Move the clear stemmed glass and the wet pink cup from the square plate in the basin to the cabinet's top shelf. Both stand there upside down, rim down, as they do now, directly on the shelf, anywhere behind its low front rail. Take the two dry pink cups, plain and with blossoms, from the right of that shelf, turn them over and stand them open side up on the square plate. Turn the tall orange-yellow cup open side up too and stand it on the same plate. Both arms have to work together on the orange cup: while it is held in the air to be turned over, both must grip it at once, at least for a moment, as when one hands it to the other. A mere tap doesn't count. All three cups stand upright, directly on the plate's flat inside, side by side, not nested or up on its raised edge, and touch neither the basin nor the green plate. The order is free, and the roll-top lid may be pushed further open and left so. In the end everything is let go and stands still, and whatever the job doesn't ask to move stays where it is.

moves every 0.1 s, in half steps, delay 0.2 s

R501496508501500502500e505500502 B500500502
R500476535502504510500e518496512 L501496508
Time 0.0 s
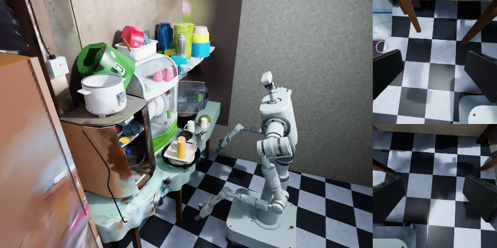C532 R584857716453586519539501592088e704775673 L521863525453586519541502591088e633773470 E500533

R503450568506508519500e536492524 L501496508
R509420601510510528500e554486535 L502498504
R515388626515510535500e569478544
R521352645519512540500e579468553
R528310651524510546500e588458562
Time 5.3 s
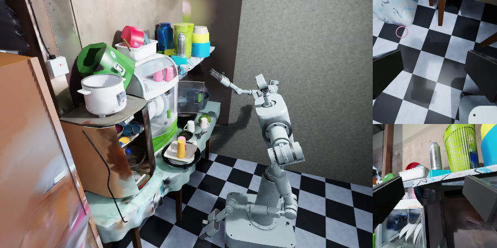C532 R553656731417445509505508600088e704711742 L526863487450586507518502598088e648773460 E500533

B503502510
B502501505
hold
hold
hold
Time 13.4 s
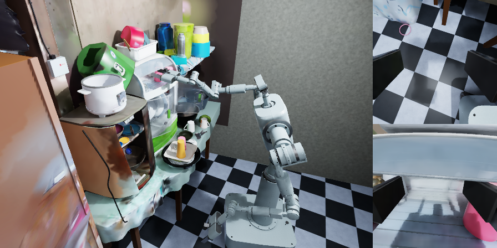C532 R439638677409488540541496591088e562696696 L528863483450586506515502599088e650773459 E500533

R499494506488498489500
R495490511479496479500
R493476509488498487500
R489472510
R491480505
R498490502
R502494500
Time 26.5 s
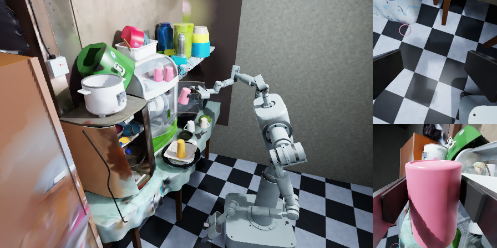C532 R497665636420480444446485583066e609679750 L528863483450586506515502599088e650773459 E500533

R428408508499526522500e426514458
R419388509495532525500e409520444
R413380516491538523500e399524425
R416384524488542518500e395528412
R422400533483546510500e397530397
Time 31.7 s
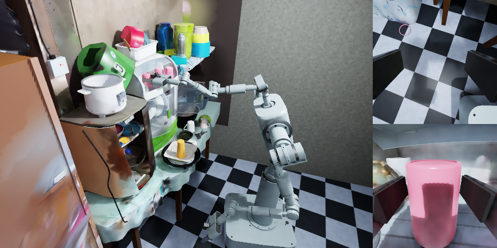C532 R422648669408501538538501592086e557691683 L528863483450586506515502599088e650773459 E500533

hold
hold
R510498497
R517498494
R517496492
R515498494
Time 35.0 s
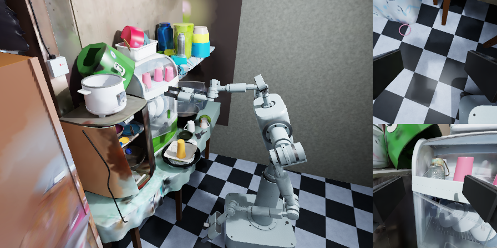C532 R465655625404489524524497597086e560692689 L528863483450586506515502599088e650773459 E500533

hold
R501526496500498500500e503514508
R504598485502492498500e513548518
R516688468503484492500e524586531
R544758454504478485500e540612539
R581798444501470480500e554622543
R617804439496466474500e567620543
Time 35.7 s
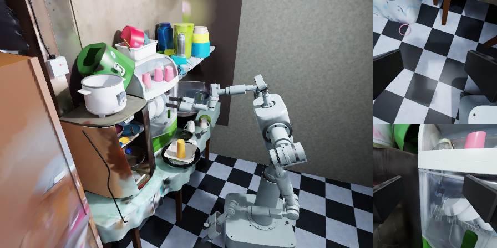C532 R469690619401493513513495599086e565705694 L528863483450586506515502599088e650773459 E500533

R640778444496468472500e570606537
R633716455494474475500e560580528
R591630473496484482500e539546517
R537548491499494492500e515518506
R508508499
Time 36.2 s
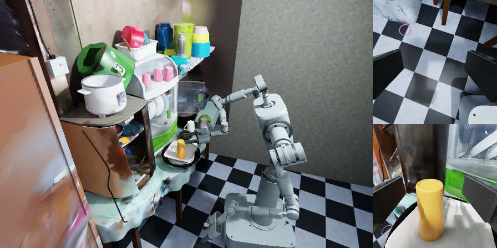C532 R500752606402514487486500599086e578728702 L528863483450586506515502599088e650773459 E500533

hold
hold
hold
R488502498
R477504495
R473504496
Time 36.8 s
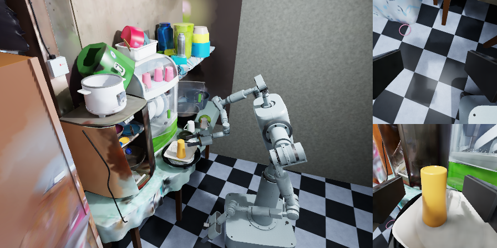C532 R500753605402515486486500599086e580730703 L528863483450586506515502599088e650773459 E500533

R473504498498500502500
R482502498
R482504498
R475504497
R473504498
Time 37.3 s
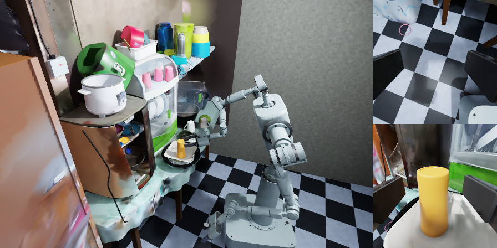C532 R494755605402514486486500599086e579729702 L528863483450586506515502599088e650773459 E500533

R475502495
R481502497
R486500498
R488500498
R494500499500500500495
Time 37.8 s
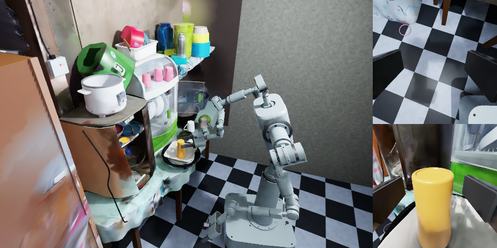C532 R488756604402514486486500599086e578729700 L528863483450586506515502599088e650773459 E500533

R498500500500500500495
R500498500500500500492
R500498500500500500492
R500500500500500500492
R500500500500500500492
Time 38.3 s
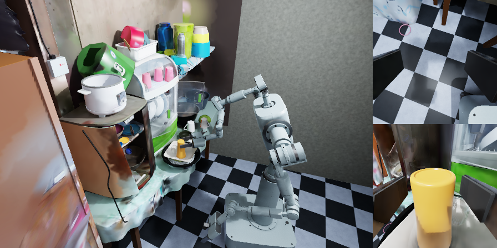C532 R487756604402514486486500599076e577729700 L528863483450586506515502599088e650773459 E500533

R500498500500500500492
R500498500500500500492
R500500500500500500492
R500500500500500500492
R500500500500500500492
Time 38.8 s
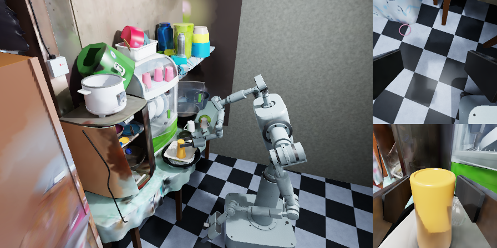C532 R487756604402514486486500599063e577729700 L528863483450586506515502599088e650773459 E500533

R500498500500500500492
R500498500500500500492
R500500500500500500495
R500500500500500500495
R506488497500500502506
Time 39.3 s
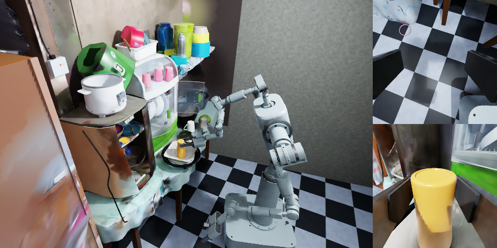C532 R487756604402514486486500599057e577728700 L528863483450586506515502599088e650773459 E500533

R511478492
R511476490
R511476490
R513476492
R513474492
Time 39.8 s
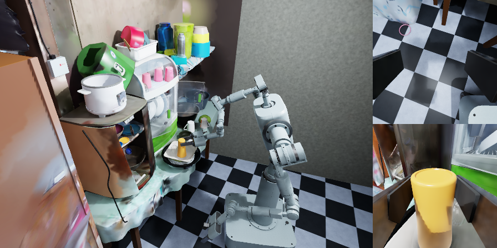C532 R489752602402513486486500599057e576728699 L528863483450586506515502599088e650773459 E500533

R511474490
R507486493
R502496498
hold
hold
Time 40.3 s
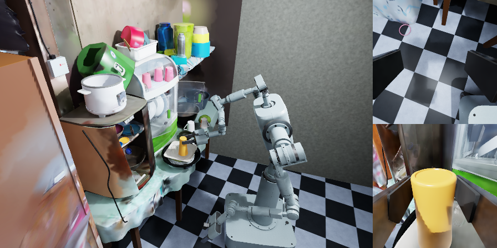C532 R491747601402513486486500599057e575727698 L528863483450586506515502599088e650773459 E500533

hold
R500496498494502499500e501504496
R495486497481504497500e505512493
R489474495465508495500e511522490
R486466500449512493500e516534486
R480456505436514493500e522540485
R474452516428516494500e526546482
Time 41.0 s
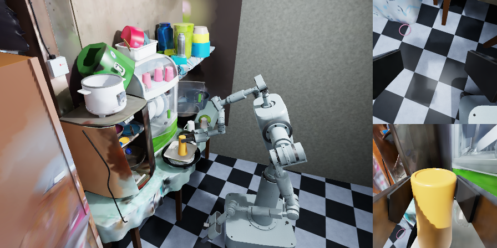C532 R489742600402514489492526596058e577731696 L528863483450586506515502599088e650773459 E500533

R470450528422520493500e530548480
R468452543420522493500e531548478
R466454557421524495500e533546477
R467464571423526497500e533544479
R470470575429524500500e534540481
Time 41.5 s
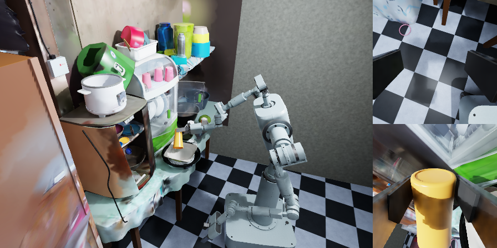C532 R482729608401514496509580560058e584742692 L528863483450586506515502599088e650773459 E500533

R474478576439522500500e532536483
R481486567452520501500e524526487
R487492552464514501500e519518489
R494496531478508501500e512512496
R498500512492504501500e504504497
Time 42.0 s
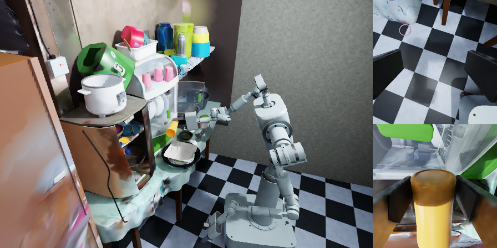C532 R474723627402515509515599500058e591751687 L528863483450586506515502599088e650773459 E500533

hold
hold
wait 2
L493494507502498502500e496502503
L477482525508494503500e489504506
L456466548515490506500e475508511
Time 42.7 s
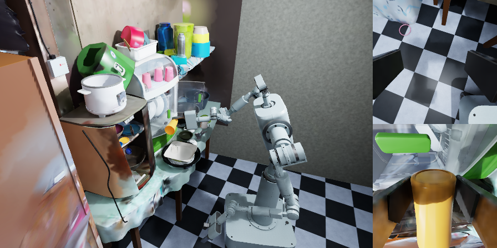C532 R474723629402515509515599496058e593753686 L528863483450586506514502599088e649773460 E500533

L433444574521488509500e464512519
L420426594530484512500e453514525
L408406611536480513500e445514528
L402386624540480513500e434514533
L397366635546480512500e428512538
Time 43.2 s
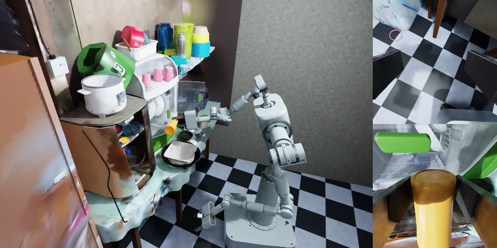C532 R474723629402515509515599496058e593753686 L513850501442580516502482598088e641775464 E500533

L402348641552482511500e423508541
L407328644554484511500e419504541
L421318644556484509500e417498542
L433308642556488509500e417494544
L448302634555492505500e415490544
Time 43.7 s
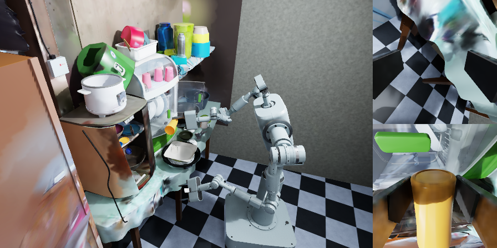C532 R474723629402515509515599496058e593753686 L485805543429558540488434574088e619777475 E500533

L465300626555496503500e417484544
L480306618551500503500e423480541
L494314606548502499500e427478538
L507330592544504498500e434476535
L515348577538506499500e444476532
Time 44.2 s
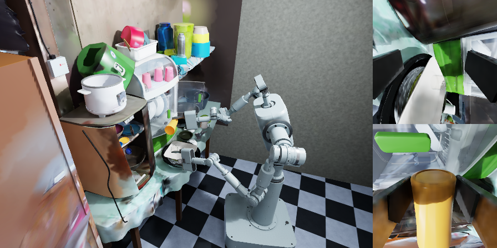C532 R474723629402515509515599496058e593753686 L477754576427531560486406532088e599773486 E500533

L519370564532506498500e451478529
L519396550524506497500e461480524
L517424536516506500500e472484516
L511456521510502501500e485492508
L503484508e494496503
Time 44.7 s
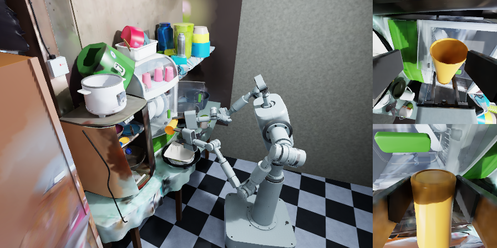C532 R474723629402515509515599496058e593753686 L481722592430515570485401506088e587769493 E500533

L500496502
hold
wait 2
L491498507
L482500517
L480498519e461484481
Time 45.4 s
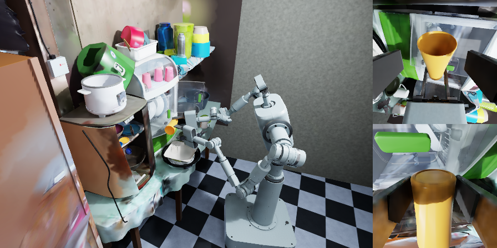C532 R474723629402515509515599496058e593753686 L481720594431514571484401504088e584767493 E500533

L482498519e454482474
L480500517
Re493490509 L480498519
Re491488511 L480500519e469484492
L480500519e466482487
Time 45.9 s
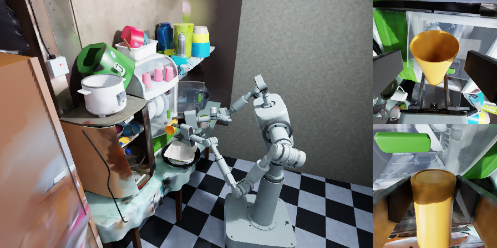C532 R474723628402515509515599495058e592752687 L476720599431514571484401504088e577764492 E500533

L480502519
L480504519
L482504519
L484502516e473482492
L488500514e470482484
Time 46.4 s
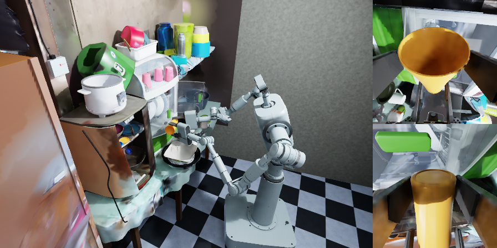C532 R474722628402515509515599496058e592752688 L471722605431514571484401504088e572760492 E500533

Re491490509 L489498510
Re493490509 L495498505500502500495
L498498500500500500495
L500498500500500500492
L500500500500500500492
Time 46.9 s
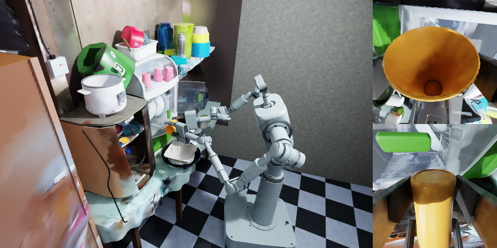C532 R474722628402515509515599496058e591751689 L468721606431513571484401503084e568758491 E500533

L500500498500500500492
L500500500500500500492
L500498500500500500492
L500500500500500500495
L500498500500500500495
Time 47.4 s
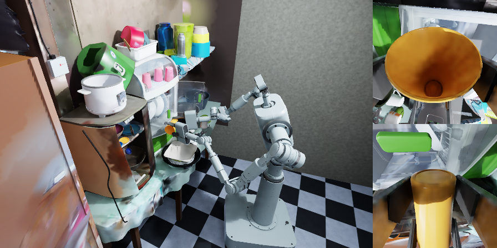C532 R474722628402515509514599495058e591751689 L468722606431514571484401503076e568758491 E500533

L500500500500500500506
hold
hold
hold
hold
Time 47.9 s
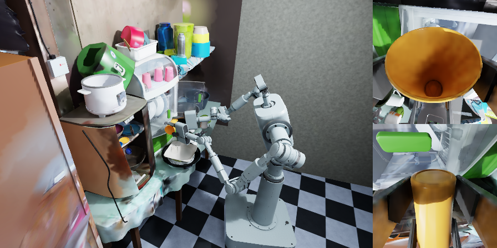C532 R474722628402515509514599495058e591750689 L468722606431514571484401503076e568758491 E500533

hold
R500498500500500500529
R500498500500500500529
R500498500500500500514
hold
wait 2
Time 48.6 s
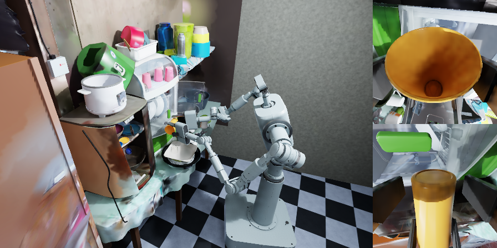C532 R474722628402515509515599496086e591750689 L468722606431514571484401503076e567758490 E500533

R503498508 L499498492
R504498516 L498496484
R504498518 L496498484
R504498516 L496498486e484492474
R502498514 L496498486e484492472
R502498512 L494498485
R504498512e497488521 L498498488
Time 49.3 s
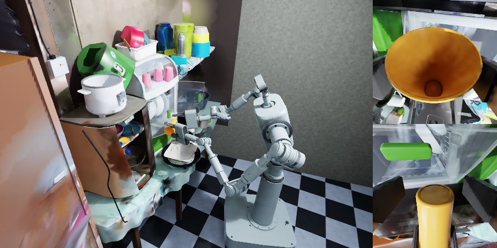C532 R475722632402515509515599496086e592750693 L467722602431514571484401504076e566757487 E500533

R503498510e495486523 L499498490
R501496510 L497498492
R501498508 L497498492
R501498508 L499498492
R501498506 L499500492
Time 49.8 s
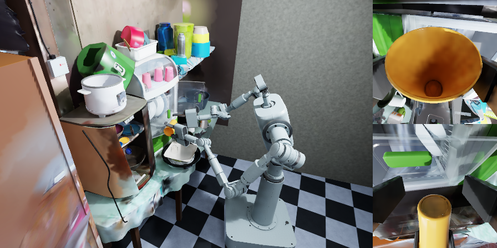C532 R476722635402515510515599496086e592748696 L467722600431514571484401504076e565757484 E500533

R503498506 L499500494
R503498504e496488513
R501490506e490482517 L499490494
R501480510 L499480490
R501486508 L497486492
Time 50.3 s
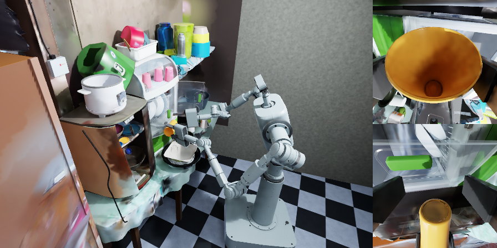C532 R476722637402515510515599496086e592747699 L467721599431514571484401504076e564757482 E500533

R500496502 L498496498
hold
hold
L502498500498500500500e498498498
L502500500495502505500e495496495
L500502500487504510500e491494493
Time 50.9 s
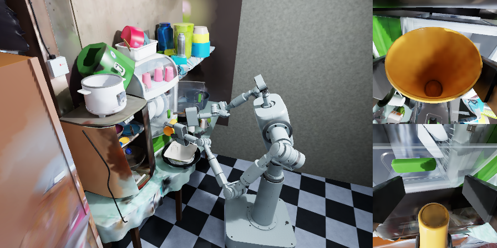C532 R476720637402515509515599496086e591745700 L467719598431514571484401504076e563756481 E500533

L500506498481504511500e486490490
L502506498476506515500e484486486
L502508498470510520500e482484484
L501510496469510522500e479482481
L501512494465510523500e477480479
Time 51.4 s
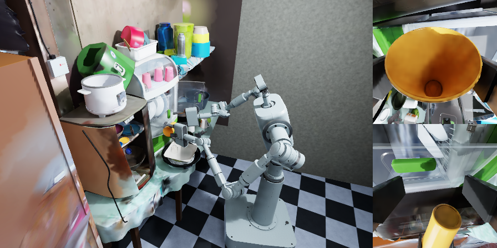C532 R476720637402515509515599496086e591745700 L466721597433519572498403524076e560753478 E500533

L503514492461514526500e475476479
L503514490459516528500e475474477
L500516488459516528500e475472477
L502516486457516528500e474470475
L502516484457518528500e474470475
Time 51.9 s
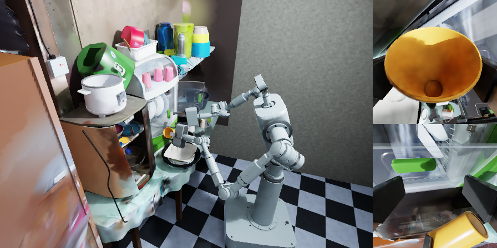C532 R476720637402515509515599496086e591745700 L467725595437529572526421556076e554747472 E500533

L502516482457520528500e476470475
L501516478457518528500e479470477
L501516478459518526500e479470477
L501516478463520523500e481470476
L501514478465520523500e483472478
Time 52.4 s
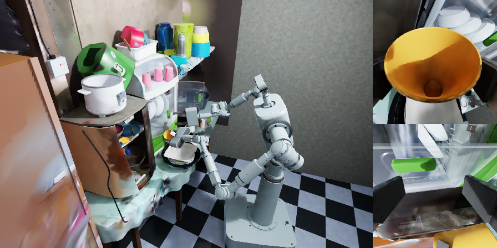C532 R476720637402515509515599496086e591745700 L467731590440542568554459573076e548739466 E500533

L501514478467518521500e485474480
L501510480472516518500e488478484
L499508480478514513500e490480485
L500508484481510511500e490484489
L500506488485508508500e493488493
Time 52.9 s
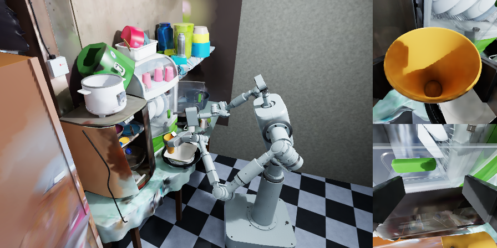C532 R476720637402515509515599496086e591745700 L468735585443551565571491570076e544733461 E500533

L501504494491504505500e495492497
Le498496498
hold
hold
hold
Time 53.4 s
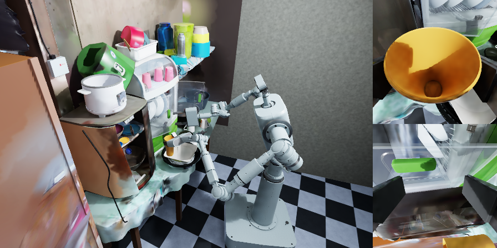C532 R476720637402515509515599496086e591745701 L468736583443553563574499567076e543731460 E500533

hold
R499502494506498499500e498496502
R499510480522492501500e495490511
R501522464545484502500e495482521
R503536451563476503500e494472531
R507552445577472504500e493466537
R509568448585470504500e491460540
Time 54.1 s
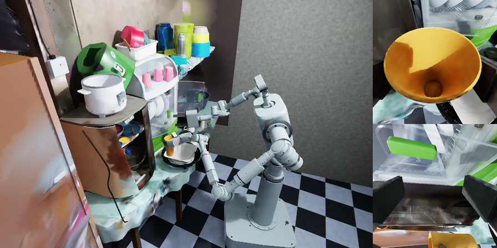C532 R477724629401512501512595529086e590741704 L468736583443553563574500567076e543731460 E500533

R516582455590468508500e494456543
R522592467592468510500e494454545
R526600480590470508500e496454541
R527598494582472507500e497456539
R527586504567476505500e500462532
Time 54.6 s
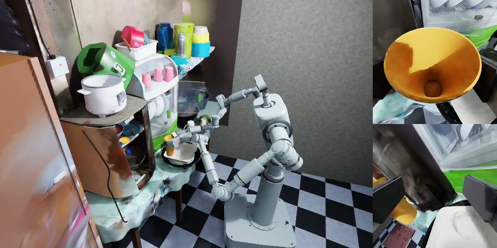C532 R482747618403512481487539591086e588731715 L468736583443553563574500567076e543731460 E500533

R521566509549482503500e501472524
R511538509529488504500e502484514
R503514506510496503500e501494506
hold
hold
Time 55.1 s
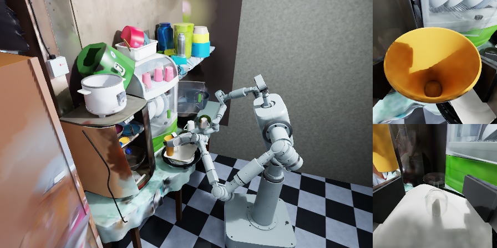C532 R486762619405517472472500596086e588724721 L468736583443553563574500567076e543731460 E500533

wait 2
R490502497
R477504493
R473504494
R475504493
R483502496
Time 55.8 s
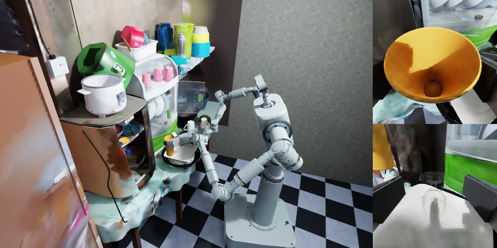C532 R482763619405517473473500596086e587724719 L468736583443553563574500567076e543731460 E500533

R481502495
R475504493
R475504495
R477502495
R481502497500500498500
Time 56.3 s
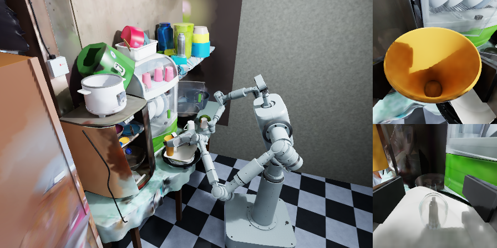C532 R477764618405517473473500596086e584724716 L468736583443553563574500567076e543731460 E500533

R485502496
R487500496
R494500497500500500495
R498500500500500500495
R498500500500500500492
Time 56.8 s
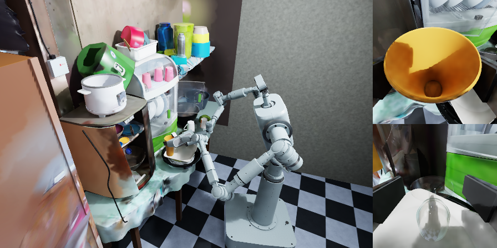C532 R473765617405518473473500596084e583724714 L468736583443553563574500567076e543731460 E500533

R498500500500500500492
R500498500500500500492
R500498500500500500492
R500500500500500500492
R500500500500500500492
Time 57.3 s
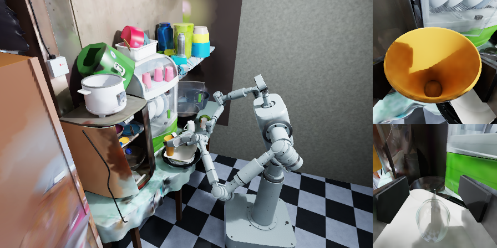C532 R473765617405518473473501596071e583724714 L468736583443553563574500567076e543731460 E500533

R500500500500500500492
R500498500500500500492
R500500500500500500492
R500500500500500500492
R500500500500500500492
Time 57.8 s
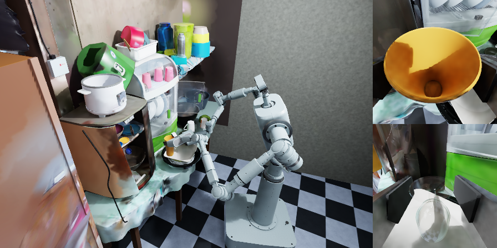C532 R473765617406518473472501596056e583724714 L468736583443553563574500567076e543731460 E500533

R500498500500500500492
R500498500500500500492
R500500500500500500495
R500500500500500500495
R502488500500500500506
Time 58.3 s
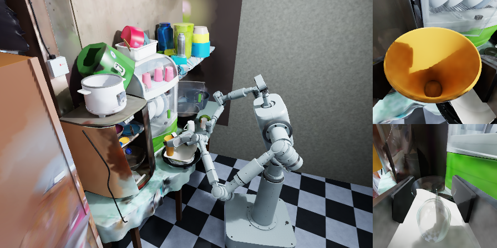C532 R473765617406518473472501596052e582724714 L468736583443553563574500567076e543731460 E500533

R504476501
R504470501
R502470502
R502472502
R502472502
